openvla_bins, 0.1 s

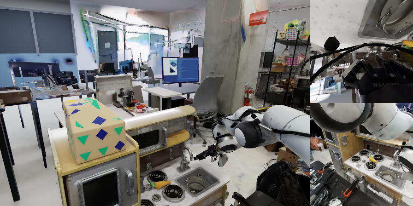R 290 380 1259, -68 50 54, -58 8 -81, 45. Camera 864, 0 -96 -27

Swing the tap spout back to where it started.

130 125 121 131 119 124 128
